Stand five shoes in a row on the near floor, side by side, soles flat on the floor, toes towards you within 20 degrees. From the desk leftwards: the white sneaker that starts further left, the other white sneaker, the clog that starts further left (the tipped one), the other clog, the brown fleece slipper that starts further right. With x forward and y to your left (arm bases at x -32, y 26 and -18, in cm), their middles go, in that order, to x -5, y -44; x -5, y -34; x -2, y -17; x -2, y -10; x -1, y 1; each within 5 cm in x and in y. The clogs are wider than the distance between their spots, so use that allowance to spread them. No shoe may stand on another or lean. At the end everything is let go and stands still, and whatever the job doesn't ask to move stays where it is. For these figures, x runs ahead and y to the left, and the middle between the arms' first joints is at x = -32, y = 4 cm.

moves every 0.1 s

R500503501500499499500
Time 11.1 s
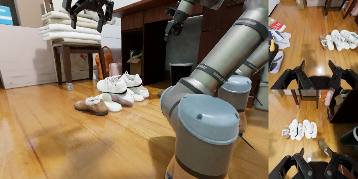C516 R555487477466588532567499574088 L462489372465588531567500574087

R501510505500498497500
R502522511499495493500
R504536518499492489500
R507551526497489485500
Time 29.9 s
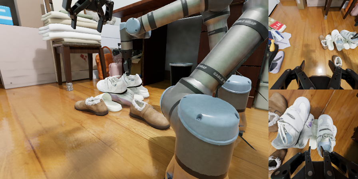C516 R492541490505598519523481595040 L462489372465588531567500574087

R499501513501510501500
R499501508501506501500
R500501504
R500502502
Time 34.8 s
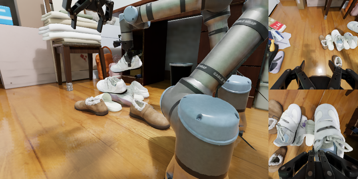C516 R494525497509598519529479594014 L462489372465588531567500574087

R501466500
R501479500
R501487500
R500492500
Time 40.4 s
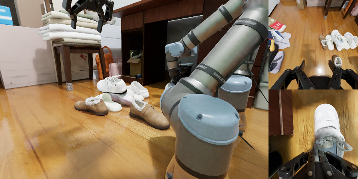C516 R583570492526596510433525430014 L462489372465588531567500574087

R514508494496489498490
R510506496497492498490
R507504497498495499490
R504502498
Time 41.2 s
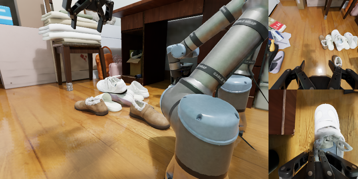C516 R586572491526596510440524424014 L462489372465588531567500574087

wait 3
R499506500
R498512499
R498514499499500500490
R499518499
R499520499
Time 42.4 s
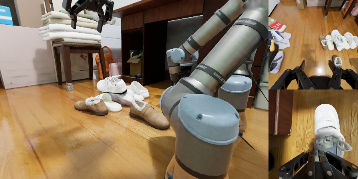C516 R586578490526596509439523424014 L462489372465588531567500574087

R500505500499500500518
R497493499499500500516
R495483498
R491468497
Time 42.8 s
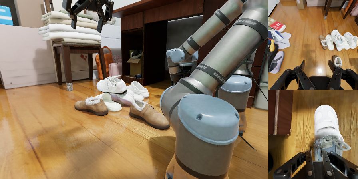C516 R586578490526596508439523424032 L462489372465588531567500574087

R487456496
R487443496500504500508
R488433496500508500508
R491426497500517500508
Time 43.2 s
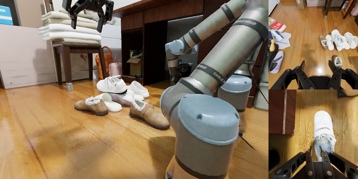C516 R583566489526596507437523426034 L462489372465588531567500574087

R494422498500523500508
R497419498500528500500
R499418498500532500500
R500418498500533499500
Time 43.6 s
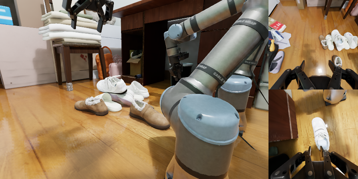C516 R582547489527596501423523441040 L462489372465588531567500574087

R500418499500534499500
R500431499500534499500
R500445499500535500500
R500464499500526500500
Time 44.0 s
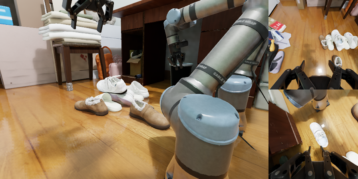C516 R582530489527596494409523465040 L462489372465588531567500574087

R500479499500518500500
R500489500500510500500
R500495500500505500500
R499498500
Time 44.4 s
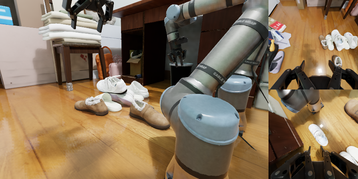C516 R582526489526596491406523475040 L462489372465588531567500574087

R499499500
hold
hold
hold
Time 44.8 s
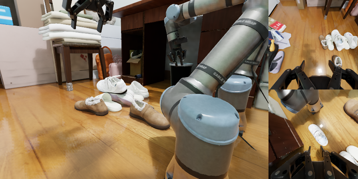C516 R582526489526596490406523476040 L462489372465588531567500574087

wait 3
R498500501501501500500
R495500501502503500500
R491500502502506499500
R487500503503508499500
R482500504504511499500
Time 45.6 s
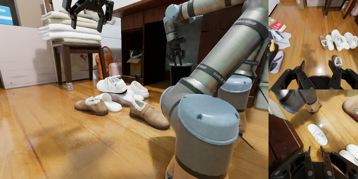C516 R580526489526596491405524480040 L462489372465588531567500574087

R478500505505513500500
R474500505506515500500
R470501505507518500500
R465501505508520500500
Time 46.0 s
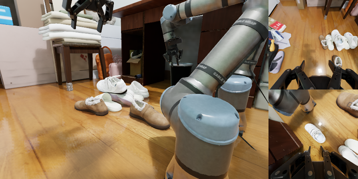C516 R574526490525596492403525493040 L462489372465588531567500574087

R462501504508522500500
R458501504509524500500
R455502503509525501500
R452502503510527501500
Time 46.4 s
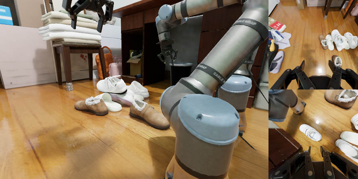C516 R564526491524597494404524514040 L462489372465588531567500574087

R449503502510528501500
R446503500510530501500
R444503499510531502500
R442504497510532502500
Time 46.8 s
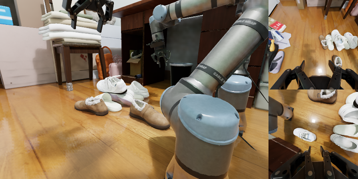C516 R552527491522598497410521538040 L462489372465588531567500574087

R440504495510533503500
R438505493510534503500
R437505491510535503500
R436506489510536503500
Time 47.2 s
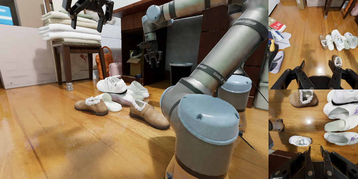C516 R537528490519598500424515563040 L462489372465588531567500574087

R435506487510536504500
R435507485509536504500
R435507483509536505500
R435507481508536505500
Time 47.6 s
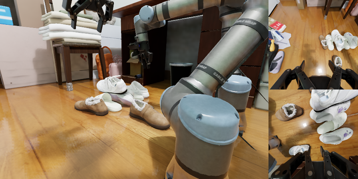C516 R522530486516599502446507584040 L462489372465588531567500574087

R435508479508536505500
R436508477507536505500
R437508476507536505500
R439509474506535505500
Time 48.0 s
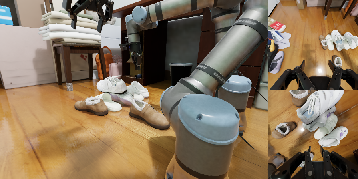C516 R506531481513599504473500596040 L462489372465588531567500574087

R441509473506535505500
R443509472505534506500
R445509471505533506500
R447509470504532506500
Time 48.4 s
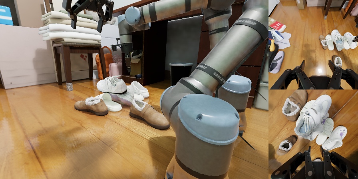C516 R493534474510599505502495600040 L462489372465588531567500574087

R449509470503530505500
R452509470503529505500
R455509470502527505500
R459508471502526504500
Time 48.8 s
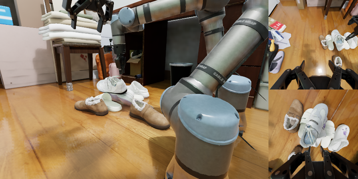C516 R481536467507600506526493596040 L462489372465588531567500574087

R462508472502524504500
R466507474502522504500
R469507476501520504500
R473506479501517503500
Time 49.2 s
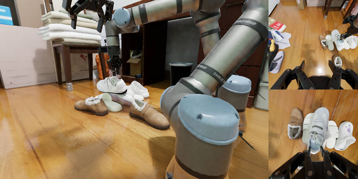C516 R473538461505600506544492590040 L462489372465588531567500574087

R477505481501515503500
R481504484501512502500
R485504487501510502500
R489503491500507501500
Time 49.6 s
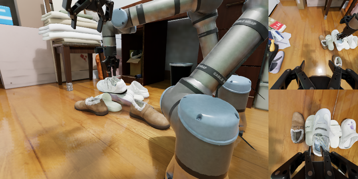C516 R468539457504600506553493584040 L462489372465588531567500574087

R493502495500505501500
R496501497
R497500499
hold
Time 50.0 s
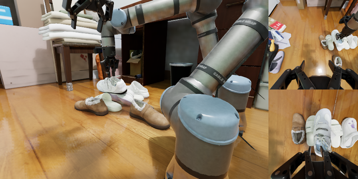C516 R467539456503600506556493583040 L462489372465588531567500574087

hold
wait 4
R500506501
R500512501500502500500
R500513501
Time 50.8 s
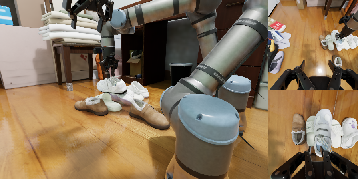C516 R466540456503600506557493582040 L462489372465588531567500574087

R501517502500504500500
R501520502500505501500
R501517502500504501500
R501519502500504500500
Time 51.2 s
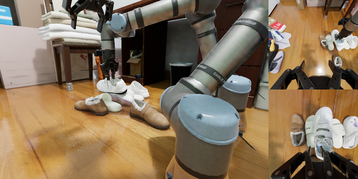C516 R466543456503600506559494580040 L462489372465588531567500574087

R501520502
R502517502
R502519502
R502520502
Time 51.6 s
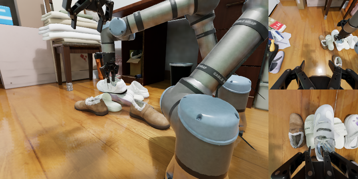C516 R466548456503600506561494579040 L462489372465588531567500574087

R502517502
R502519502
R502520502
R502517501
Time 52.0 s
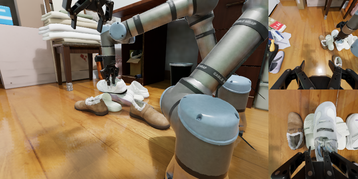C516 R466552457503600506561494579040 L462489372465588531567500574087

R502519502
R502520502
R502517502
R502514501500500500460
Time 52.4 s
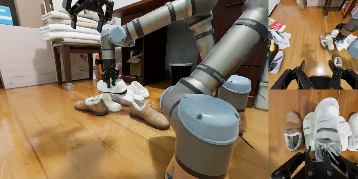C516 R466556457503600506561494579040 L462489372465588531567500574087

R502511501500500500460
R502508501500500500460
R502505501
R502503501500500500470
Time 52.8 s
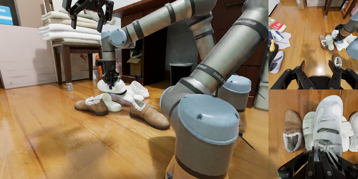C516 R466558457503600506561494579016 L462489372465588531567500574087

R501502501500500500485
R501497501500500500485
R501491500500500500485
R501474500
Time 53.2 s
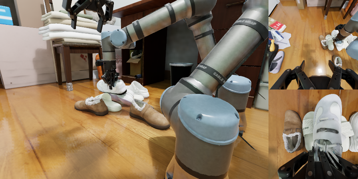C516 R467558457503600506561494579015 L462489372465588531567500574087

R501457500
R500441500
R500432500
R500428500
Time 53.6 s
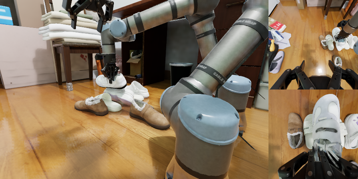C516 R467547457503600506561494579015 L462489372465588531567500574087

R500426500
R500439500
R500452500
R500468500
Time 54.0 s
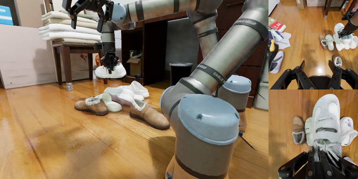C516 R466533457503600506561494579015 L462489372465588531567500574087

R500480500
R500488500
R501492500
R501495500
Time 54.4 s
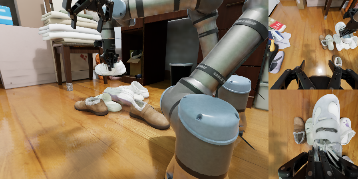C516 R466529457503600506561494579015 L462489372465588531567500574087

R501498500
hold
hold
hold
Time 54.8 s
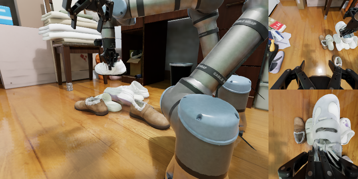C516 R467528457502600506561494579015 L462489372465588531567500574087

R500502500
R500502500
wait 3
R500501501500501500490
R503502505500503500490
R507503510501507500490
R512505517501512500490
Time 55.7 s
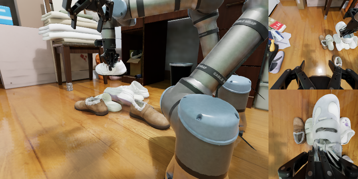C516 R467529458503600506563494578015 L462489372465588531567500574087

R517506524502517501490
R523506531503522502490
R530507538503527502490
R536509544504532503490
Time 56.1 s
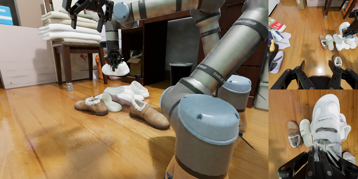C516 R472531465503600508575493566015 L462489372465588531567500574087

R542511549504537503490
R548512552505541504490
R555514555506544504490
R561515557506548504490
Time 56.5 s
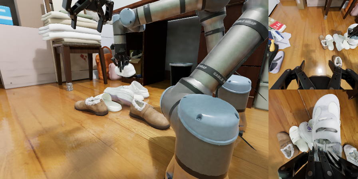C516 R483534477503599510593493537015 L462489372465588531567500574087

R567516558507551505490
R573517558507553505490
R578518557507555506490
R583520556508557507490
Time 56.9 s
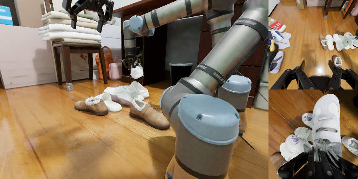C516 R498538489504599514600495500015 L462489372465588531567500574087

R587520553508559507490
R591521550509560507490
R595521546509561508490
R597522542510561508490
